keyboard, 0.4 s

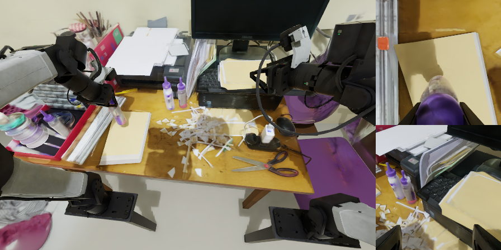R 189 279 387, -53 36 77, 83 1 56, 63. L -296 408 416, 11 92 37, 97 -2 -23, 32. Camera 562, -4 80 60, 100 5 0

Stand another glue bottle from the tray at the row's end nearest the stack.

L> d91 f9 w59 e9 x32
